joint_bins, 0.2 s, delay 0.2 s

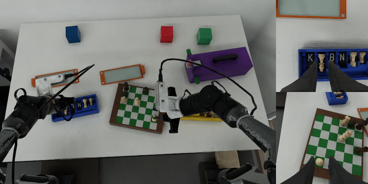R joints 24 83 -41 54 43 -105, 214 -69 109, 9 61 -79, 100 -3 9, 21. L joints -8 80 -36 3 29 -21, 273 273 73, 36 2 -93, 17 -98 4, 16. Camera 0 -1 853, 37 -1 -93, -3 -100 0

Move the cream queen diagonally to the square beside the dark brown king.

128 134 127 129 129 127 58 128 128 128 128 128 128 45
